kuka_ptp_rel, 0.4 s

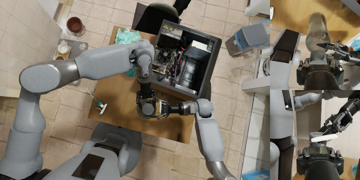R joints -30 26 -25 84 62 18 -88, 339 -166 244, -25 96 -12, 97 26 2, 67. L joints 146 89 -92 -60 110 19 -86, 341 -168 282, -66 -30 -69, 41 -91 0, 60. Camera 325 -105 1015, 13 3 -99, 25 -97 0

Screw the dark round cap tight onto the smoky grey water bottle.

R: PTP_REL {A1 -0.02, A2 -0.94, A3 0.60, A4 1.04, A5 -0.24, A6 -0.91, A7 0.54}
R: GRIP(92.5)
L: PTP_REL {A1 -0.34, A2 0.18, A3 0.01, A4 0.15, A5 -0.11, A6 0.10, A7 -0.12}
L: GRIP(73.0)
